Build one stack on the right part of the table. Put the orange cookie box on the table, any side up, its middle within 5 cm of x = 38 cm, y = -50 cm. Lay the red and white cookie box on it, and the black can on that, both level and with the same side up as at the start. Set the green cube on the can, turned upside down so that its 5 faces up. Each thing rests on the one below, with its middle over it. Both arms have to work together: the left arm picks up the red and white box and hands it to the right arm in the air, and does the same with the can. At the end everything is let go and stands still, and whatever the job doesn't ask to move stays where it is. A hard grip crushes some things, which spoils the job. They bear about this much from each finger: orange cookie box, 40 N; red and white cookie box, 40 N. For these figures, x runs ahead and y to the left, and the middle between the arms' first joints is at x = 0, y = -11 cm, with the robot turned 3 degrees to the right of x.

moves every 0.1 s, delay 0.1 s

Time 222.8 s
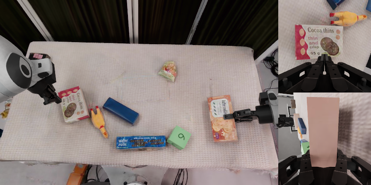C569 R590704298412547499548588498041e605579236 L413690311525595483534475409001e424554233

R500505501
R499505501
R499505501
R499505501
R499505501
R499505501
R499504501
R499504501
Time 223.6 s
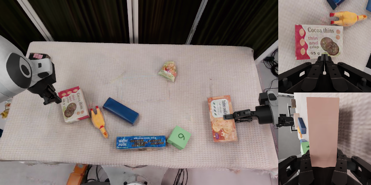C569 R590704298412547499547588499041e605580236 L413690311525595483534475409001e424554233

R500503502
R499502502
R499502502
R499502502
R499502502
R499502502
R499502502
R499502502
R499502502
R499502502
R499502502501501500521 L500506499
R499502502501501500521 L500512498
R502501501501501501518 L500517497500499500499
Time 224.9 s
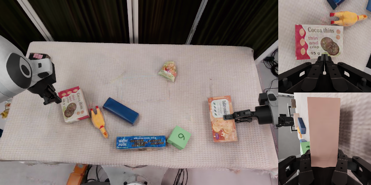C569 R590705298412547499547588499048e606580237 L412690311525595483534475409001e424555233

R504496501501500501510 L500520496
R510493501 L501521497
R514492501 L503520498
R517492500 L504518500
R519493498 L505516500
